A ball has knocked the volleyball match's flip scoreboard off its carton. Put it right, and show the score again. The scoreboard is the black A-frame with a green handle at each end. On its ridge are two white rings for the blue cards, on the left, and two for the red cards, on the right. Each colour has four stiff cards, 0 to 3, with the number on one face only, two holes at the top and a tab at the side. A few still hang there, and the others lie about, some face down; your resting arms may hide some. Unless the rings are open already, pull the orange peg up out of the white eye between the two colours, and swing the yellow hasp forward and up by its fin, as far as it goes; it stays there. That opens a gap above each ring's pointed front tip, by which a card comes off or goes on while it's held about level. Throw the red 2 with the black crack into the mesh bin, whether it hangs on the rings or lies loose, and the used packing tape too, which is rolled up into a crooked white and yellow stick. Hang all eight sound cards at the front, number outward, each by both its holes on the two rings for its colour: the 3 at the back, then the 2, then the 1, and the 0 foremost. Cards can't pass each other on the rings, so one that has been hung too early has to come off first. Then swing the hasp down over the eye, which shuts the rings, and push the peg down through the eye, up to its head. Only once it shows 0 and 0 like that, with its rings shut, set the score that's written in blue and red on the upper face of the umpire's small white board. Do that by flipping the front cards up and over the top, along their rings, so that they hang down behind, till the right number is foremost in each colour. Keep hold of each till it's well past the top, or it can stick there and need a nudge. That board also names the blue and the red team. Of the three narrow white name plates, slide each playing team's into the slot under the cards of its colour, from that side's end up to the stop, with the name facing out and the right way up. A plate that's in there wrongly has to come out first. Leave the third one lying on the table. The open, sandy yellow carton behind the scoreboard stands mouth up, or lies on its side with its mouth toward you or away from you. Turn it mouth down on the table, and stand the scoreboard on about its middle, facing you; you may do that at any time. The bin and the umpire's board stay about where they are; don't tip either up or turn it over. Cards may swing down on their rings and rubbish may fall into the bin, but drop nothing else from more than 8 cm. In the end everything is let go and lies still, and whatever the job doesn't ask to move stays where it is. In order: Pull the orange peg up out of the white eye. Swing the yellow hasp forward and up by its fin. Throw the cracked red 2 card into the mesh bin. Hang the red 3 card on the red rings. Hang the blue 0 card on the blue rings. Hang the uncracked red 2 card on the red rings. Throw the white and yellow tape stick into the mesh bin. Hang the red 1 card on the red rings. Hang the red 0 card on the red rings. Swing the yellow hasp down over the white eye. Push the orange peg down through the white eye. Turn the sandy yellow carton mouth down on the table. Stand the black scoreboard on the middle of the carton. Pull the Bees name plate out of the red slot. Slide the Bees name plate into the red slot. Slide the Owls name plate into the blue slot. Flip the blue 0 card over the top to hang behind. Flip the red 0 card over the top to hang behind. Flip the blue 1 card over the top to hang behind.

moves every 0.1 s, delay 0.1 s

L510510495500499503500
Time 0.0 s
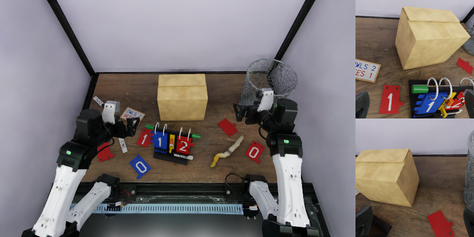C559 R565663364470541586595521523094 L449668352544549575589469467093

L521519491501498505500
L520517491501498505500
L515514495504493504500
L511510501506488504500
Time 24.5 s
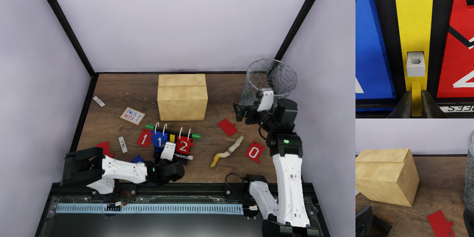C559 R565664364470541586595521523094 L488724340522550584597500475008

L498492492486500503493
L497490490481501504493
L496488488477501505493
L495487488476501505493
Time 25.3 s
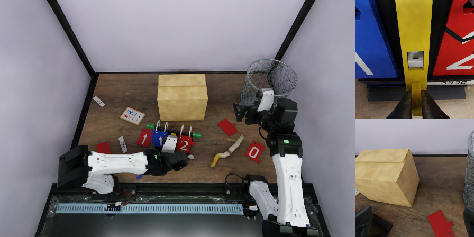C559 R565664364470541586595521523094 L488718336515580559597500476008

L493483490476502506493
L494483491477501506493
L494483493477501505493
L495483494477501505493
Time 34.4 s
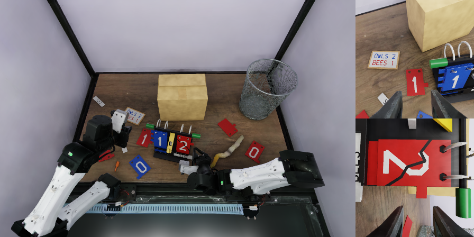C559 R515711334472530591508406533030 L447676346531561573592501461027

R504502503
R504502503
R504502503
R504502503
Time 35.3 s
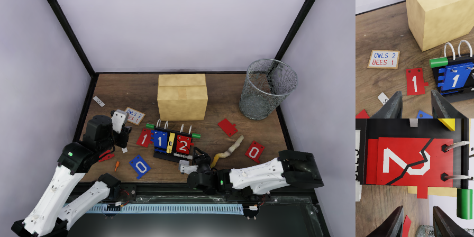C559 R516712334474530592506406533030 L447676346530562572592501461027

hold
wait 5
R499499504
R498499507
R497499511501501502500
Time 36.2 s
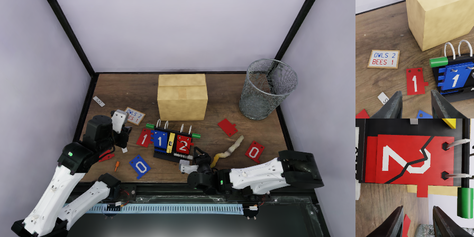C559 R517712335475530592506406532030 L447676346530562572592501461027

R494501511
R493502508
R491501505499497502500
R491501501498496502500
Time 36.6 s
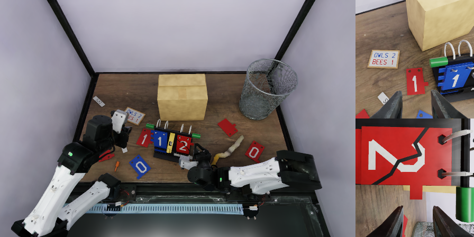C559 R517711339478527594508405530030 L447676346530562572592501461027

R491502499498496502500
R492504499498496501500
R492505501498497501500
R492506503497497500500
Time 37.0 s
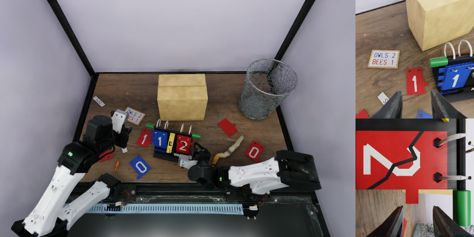C559 R517711340477527594509405529030 L447676346530562572592501461027

R492506505497496501500
R491505504497496501500
R490505503498496501500
R489506503498495501500
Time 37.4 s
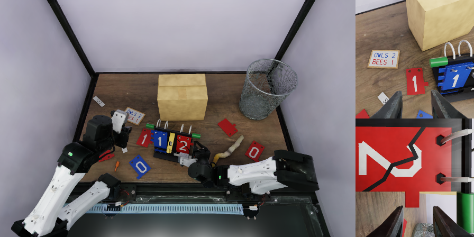C559 R517712342478527594508405529030 L447676346530562572592501461027

R490505501498496501500
R492503500498496502500
R491502498498496502500
R492502497498496502500
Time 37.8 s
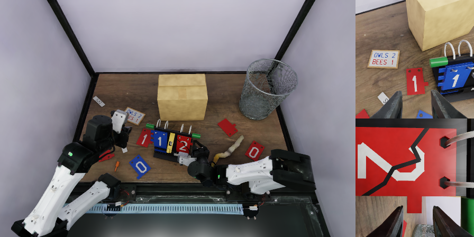C559 R516712343478527594508405529030 L447676346530562572592501461027

R492503497497496501500
R493503497497496501500
R494503498498496501500
R495502499498497501500
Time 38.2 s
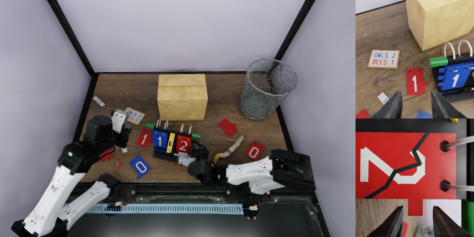C559 R515713343476528593508405531030 L447676346530562572592501461027

R497501499
hold
hold
hold
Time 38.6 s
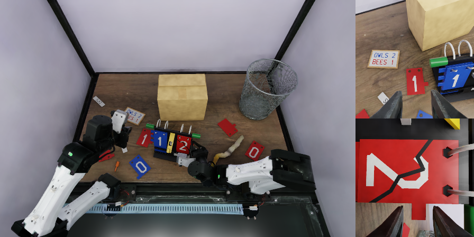C559 R514713343474529592508406532030 L447676346530562572592501461027

hold
R501499501501501500471
R501499501501501500471
R501499501501501500487
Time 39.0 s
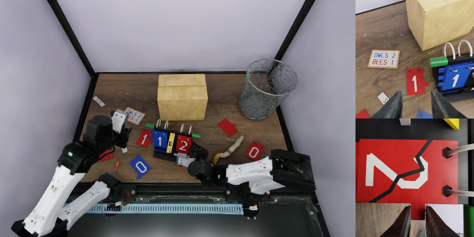C559 R514713343474529592509406532014 L447676346530562572592501461027

R502501500500501499488
R502501500500501499488
R502500500500501499488
hold
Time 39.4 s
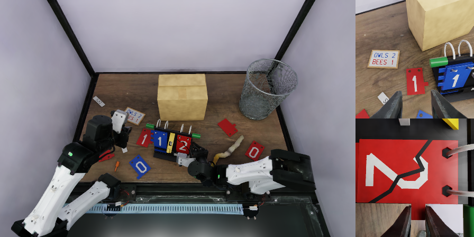C559 R514713343474529592509406532014 L447676346530562572592501461027

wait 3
R501499498496500500490
R500498497492500501490
R499496494486500503490
R498496493481500505490
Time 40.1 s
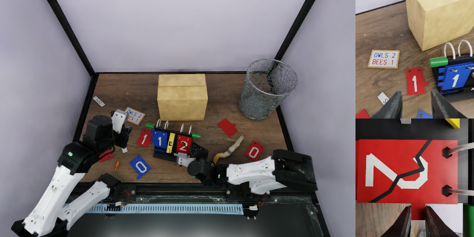C559 R514713342475533591507407536014 L447676346530562572592501461027

R497495491478499507490
R496495490476499509490
R496495489475499509490
R495494488474499509490
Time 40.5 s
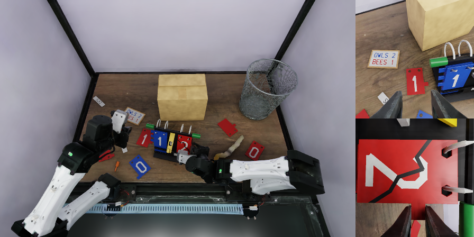C559 R514711341474547584511415551014 L447676346530562572592501461027

R495492488474499509490
R495491488474500510490
R495490489475500510490
R495488489475500510490
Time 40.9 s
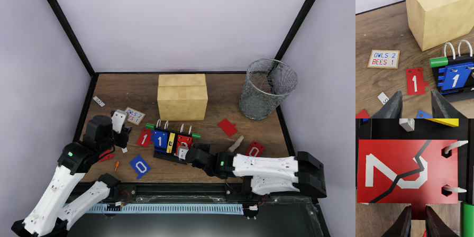C559 R514710339472564572515429569014 L447676346530562572592501461027

R496487489475499510490
R496486489475499510490
R496485489475499510490
R496483490476499510490
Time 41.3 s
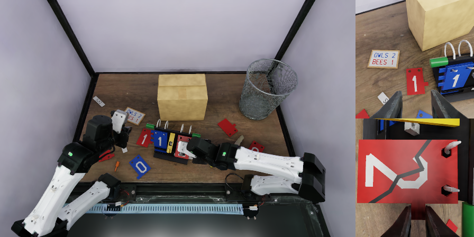C559 R514708337468578553520451585014 L447676346530562572592501461027

R495483490476500510490
R495484491476500510490
R495483492478500509490
R495481493479499508490
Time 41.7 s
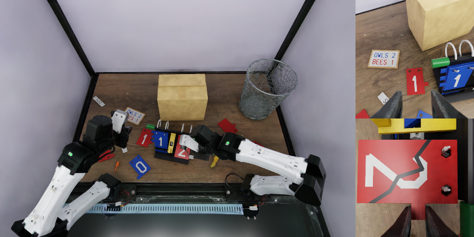C559 R514705336463585537523469592014 L447676346530562572592501461027

R494477492485499507490
R494474491489499506490
R493477488494499505490
R492481486496499505490
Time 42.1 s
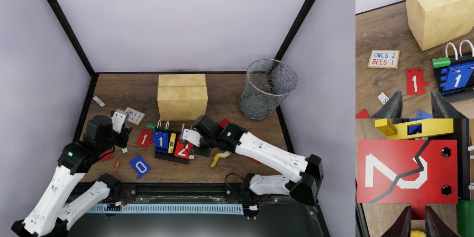C559 R514700335461588526525482595014 L447676346530562572592501461027

R490487485497499505490
R489487486498499505490
R488485487499498506490
R488484489500499507490
